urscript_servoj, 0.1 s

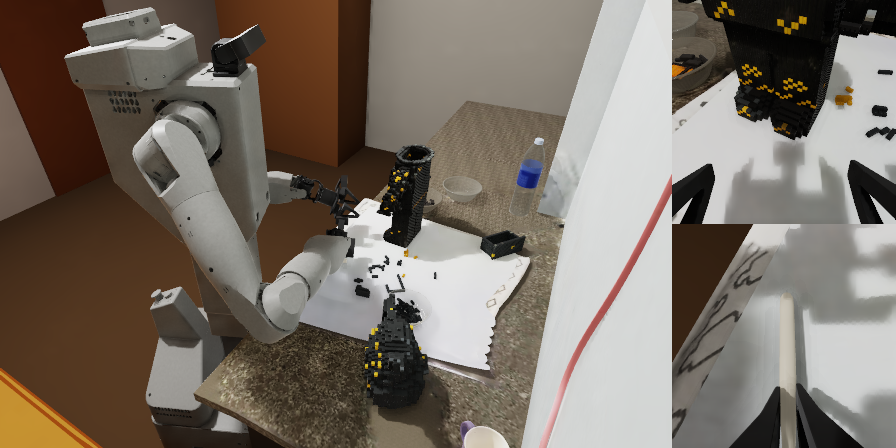R joints -43 -33 89 104 -36 -31 13, 363 143 33, 3 71 -70, 100 -6 -2, 10. L joints -37 5 7 -128 7 24 1, 407 282 121, 92 3 -38, 2 -100 -2, 89. Camera 450 -1053 964, -7 82 -56, 100 9 0
servoj([-0.7464, -0.5741, 1.5556, 1.8179, -0.6253, -0.5414, 0.2195]) # right
rq_move(225) # right
servoj([-0.6523, 0.0959, 0.1277, -2.2316, 0.1249, 0.4127, 0.0102]) # left
rq_move(2) # left

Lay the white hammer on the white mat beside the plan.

servoj([-0.7510, -0.6668, 1.5409, 1.8994, -0.6318, -0.5308, 0.2230]) # right
rq_move(255) # right
